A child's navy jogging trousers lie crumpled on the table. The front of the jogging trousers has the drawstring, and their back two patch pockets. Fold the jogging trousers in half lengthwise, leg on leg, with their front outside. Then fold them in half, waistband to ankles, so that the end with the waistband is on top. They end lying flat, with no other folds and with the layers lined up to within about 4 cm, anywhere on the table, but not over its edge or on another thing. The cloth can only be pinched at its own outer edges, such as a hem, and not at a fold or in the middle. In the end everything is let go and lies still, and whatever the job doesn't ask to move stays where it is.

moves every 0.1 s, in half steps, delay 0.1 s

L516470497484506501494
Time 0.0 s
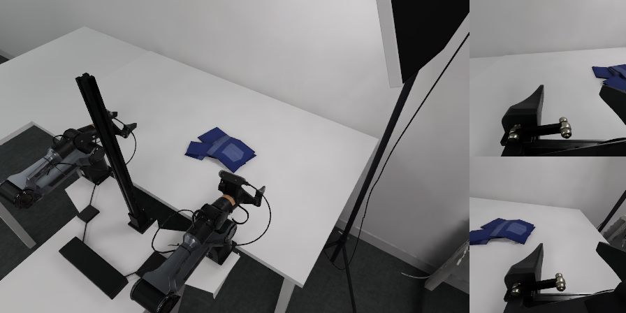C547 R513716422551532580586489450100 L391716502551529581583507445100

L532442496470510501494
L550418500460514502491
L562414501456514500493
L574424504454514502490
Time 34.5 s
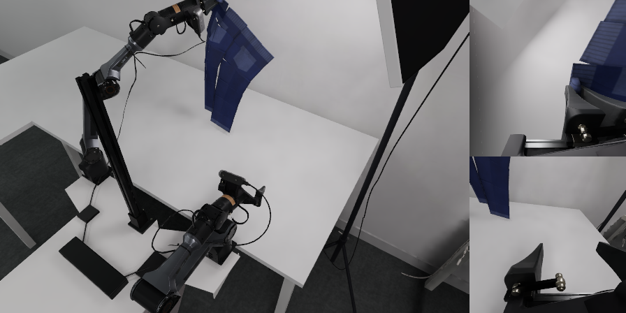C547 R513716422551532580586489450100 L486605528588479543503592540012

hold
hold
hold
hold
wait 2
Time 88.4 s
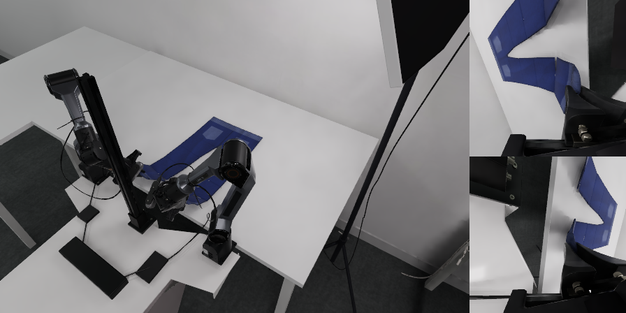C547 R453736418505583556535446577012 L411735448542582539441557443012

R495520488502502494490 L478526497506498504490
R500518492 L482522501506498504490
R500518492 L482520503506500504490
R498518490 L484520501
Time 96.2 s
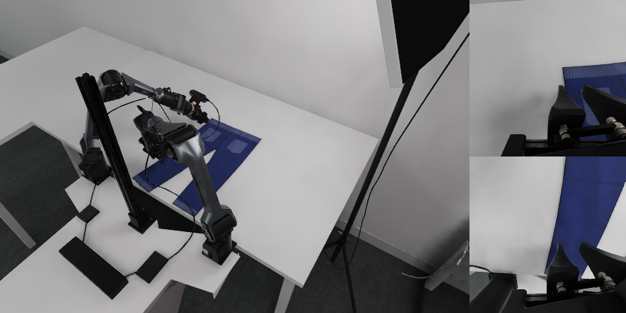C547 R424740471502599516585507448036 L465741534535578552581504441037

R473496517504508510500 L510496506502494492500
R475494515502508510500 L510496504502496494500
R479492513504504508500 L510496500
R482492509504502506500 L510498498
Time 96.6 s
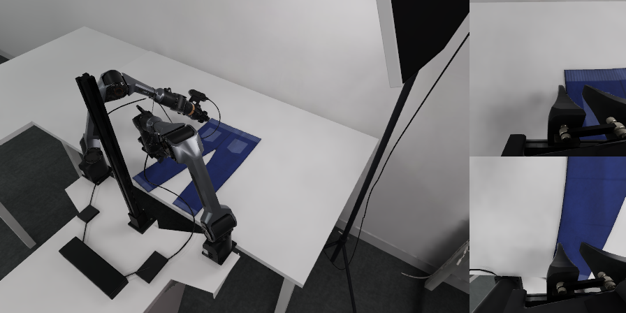C547 R423741472501599516583508444036 L465740535535576554583502445037

R486490507504500506500 L512496495
R486490507504500506500 L512496495
R486490507504500506500 L510496498
R486490507504500506500 L506496500
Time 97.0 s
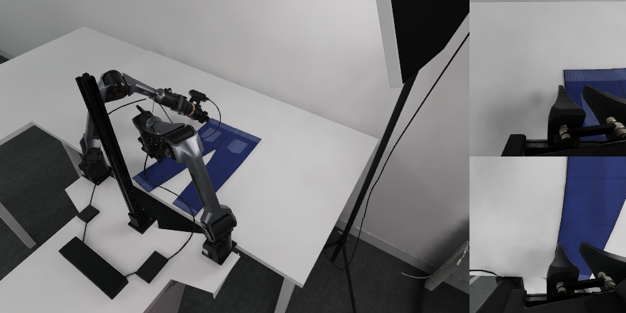C547 R422741472501599516582509443036 L466740534535576554583501445037

R488492507 L504498500
R492494504
R496496502
R498496500
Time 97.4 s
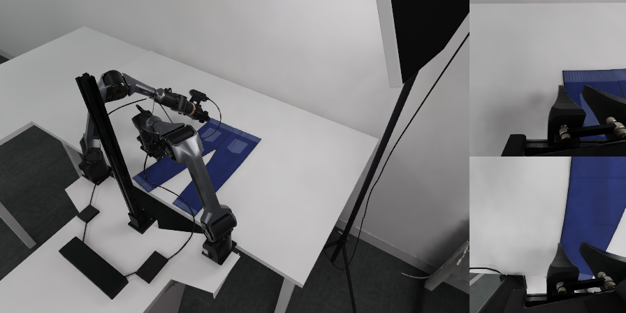C547 R421741473499598517582511443036 L466740535535576555583501445037

hold
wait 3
R494520504500510500500 L502512500
R488538509500516500500 L504524502
R485548511500520498500 L506528502
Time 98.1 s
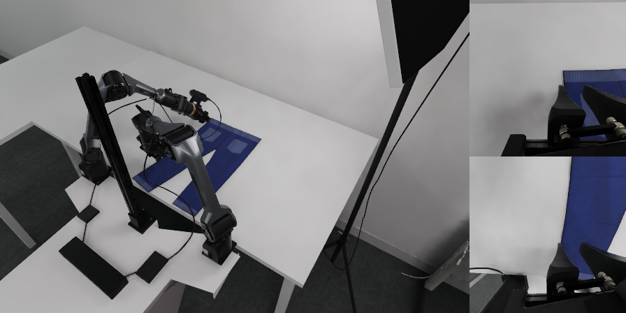C547 R420741473498598518580512441036 L466741535535576555583502445037

R490544508498514496500 L506522500
R498540506500508496500 L508522498
R502536506500504496500 L508524498
R502534506 L506524498
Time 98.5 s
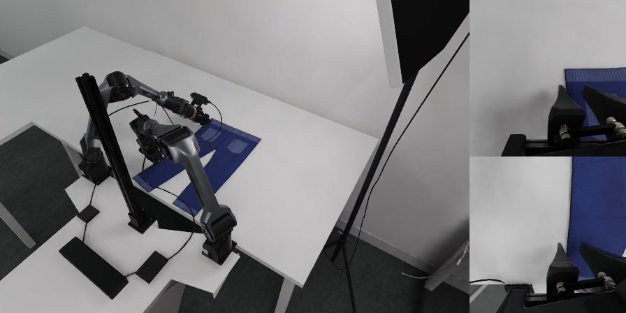C547 R418747474499598517574512434036 L467745535534576555583502445037

R504532502 L506520498
R506528500500500496494 L504518496
R506526500500500496494 L502518496
R508524500 L502514496
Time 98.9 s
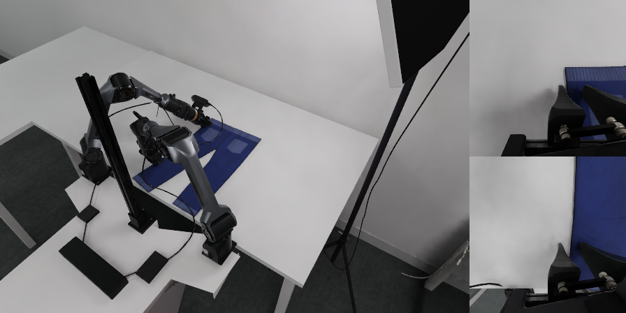C547 R417749475499598518574513434033 L467748536535576555583502445037

R510524498498500494483 L500516496
R510524498498498494484 L498520494
R510522498498498494492 L498518494
R510522498498498494485 L496514494496500500464
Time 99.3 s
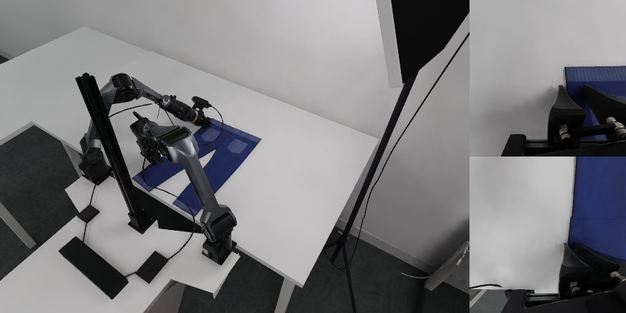C547 R417750475498598519573514433016 L468749536535575556583502445037

R510522498498498494485 L494512494496500502464
R510522496498498494489 L494514494496500502478
R510520498498498494489 L494512494496500502490
R510518498498500496489 L494512494496500500490
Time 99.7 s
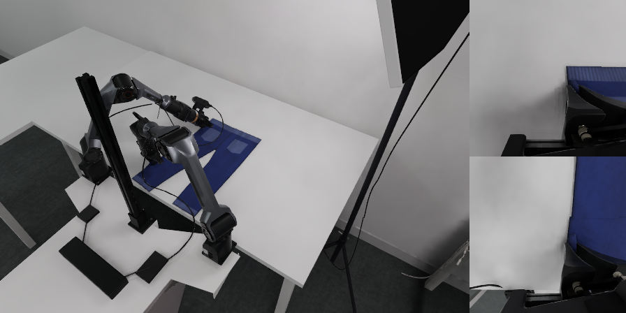C547 R417750475499598519573514433012 L468749536536575556583501445012

R508518498 L494512494496500502490
R508516498 L494510494
R508514498 L494510496
R508514498 L494510496
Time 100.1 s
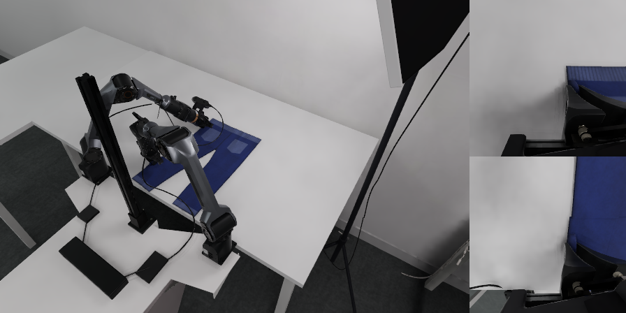C547 R417750475499598519573514433012 L468750536536575555583501445012

R506514496 L494510496
R506514496 L494508496
R506516498 L496508498
R508514498 L496508498
R508514498 L496508498
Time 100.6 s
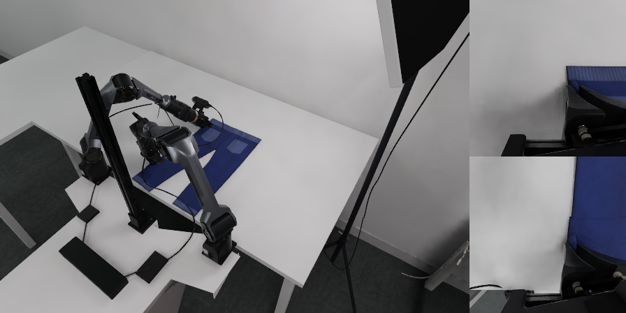C547 R417750475499598519573514433012 L468750535536575555583501445012

R506516498 L496506498
R506516496 L496506498
R506514496 L496506498
R506514498 L496506498
R508514498 L498504498
R508514498
R516474491498496498490 L508464494506500506490
R525434483500492500490 L517426489513500511490
R537400476502490504490 L527396481515500515490
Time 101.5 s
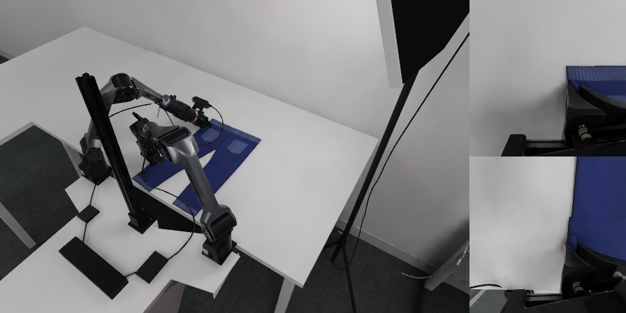C547 R417750474499598519574513435012 L468749534534576555583503444012

R541368476506492510490 L541366484515500513490
R543354476515494519490 L553338485514500505490
R527394481513496517490 L544366494512500499490
R529398479515496521490 L542366490512500497490
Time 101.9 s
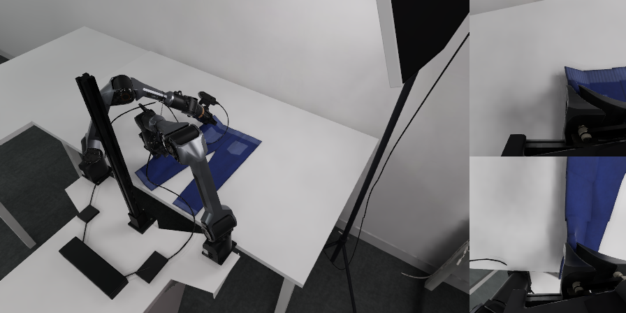C547 R424734471495597522577518439012 L472738530525578557581515444012

R535392474517494527490 L545362488514498499490
R545374470522492533490 L555346479514498501490
R554372463524492533490 L565352469514500501490
R562382457524492533490 L568368461514502499490
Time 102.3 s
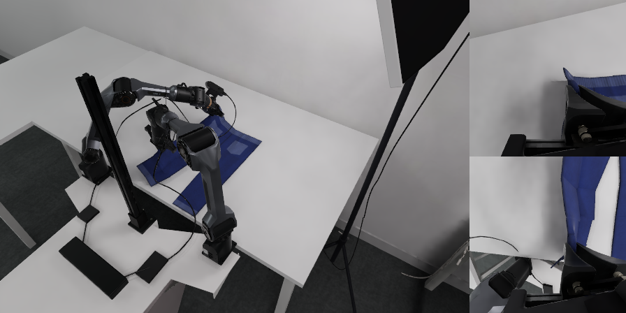C547 R432720466484594529577531444012 L480722527522576561580521444012

R566416453521496529490 L568400459510504492490
R564444451517498525490 L566426459507504484490
R558460455517498523490 L562442463503504478490
R556476457517500521490 L562456465503502476490
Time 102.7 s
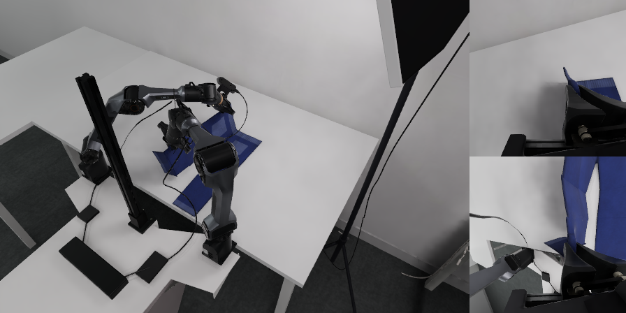C547 R444711458471589536573544448012 L491715519524575562578524442012

R558486457517500521490 L562464463501500476490
R554492461517500519490 L560468465499498476490
R550502464515500515490 L558478465499498476490
R546510466515502511490 L554486467499498476490
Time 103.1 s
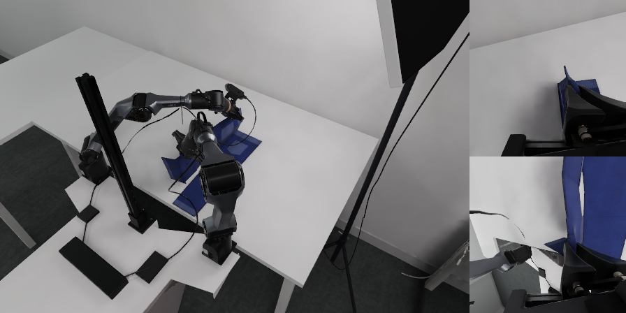C547 R455713450464585539569552450012 L501718513530574560577518439012

R544514468514502509490 L553488469499498478490
R545520470512502505490 L559492469499498474490
R543526472510502506490 L561494469499500472490
R541526474510502504490 L559494471497500470490
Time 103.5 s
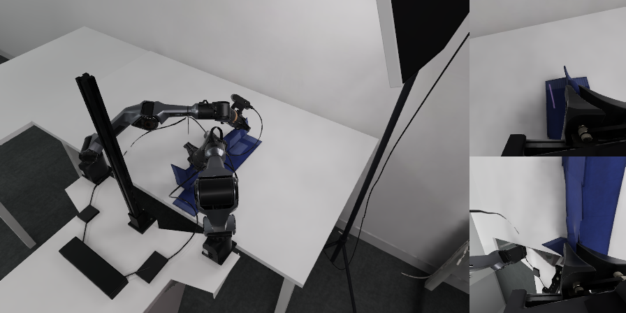C547 R464721443463583541567555450012 L508727507532575558578514439012

R535534478510500504490 L553494477497500472490
R529540483508498502490 L547490482497498472490
R525540489508498500490 L541490486497498476490
R518524497508500500490 L530490491499498482490
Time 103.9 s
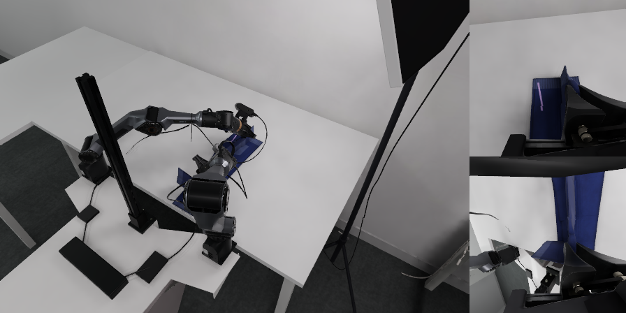C547 R470729438463583542567555450012 L515733503540573555579504438012

R512520503506500500490 L520496493499498488490
R508520506 L512502495500496492490
R508520506504502500490 L508506498498496494490
R506516506 L506510498
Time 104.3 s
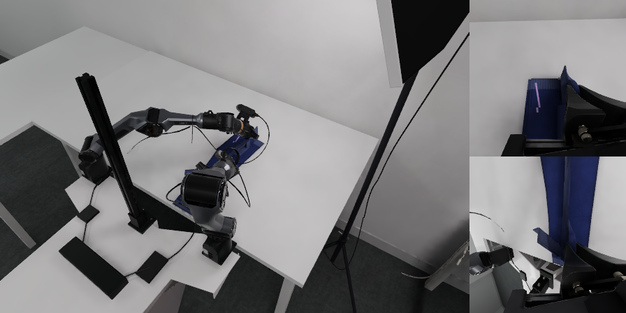C547 R473736436463583541568554451012 L518733501544571555579498438012

R506512508 L504512498
R504508508504502500490 L502514498
R502506510 L500516498
R502504510 L500518498498494500490
